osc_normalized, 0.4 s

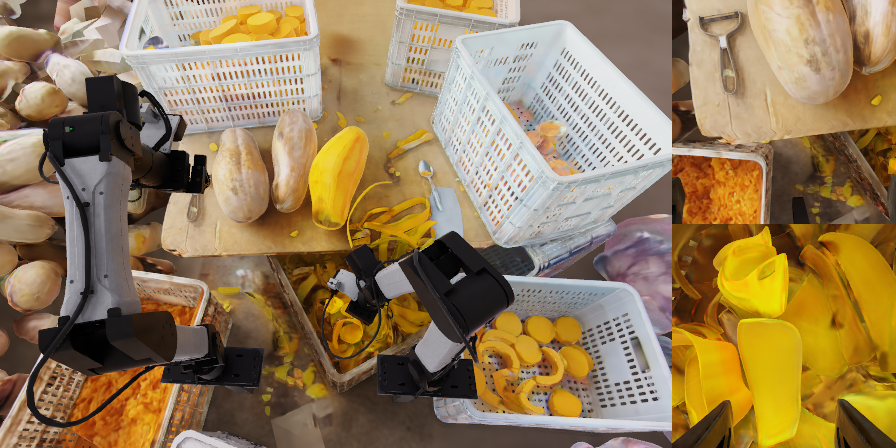R 170 -90 303, 9 19 -98, 90 -44 -1, 51. L 276 274 672, 44 -2 -90, -1 -100 1, 98. Camera -126 -32 1214, 51 1 -86, 5 -100 1

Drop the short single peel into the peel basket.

[-0.008, -0.006, -0.006, -0.006, 0.004, -0.006, -0.04, 0.000, 0.000, 0.000, 0.000, 0.000, 0.000, -1.00]
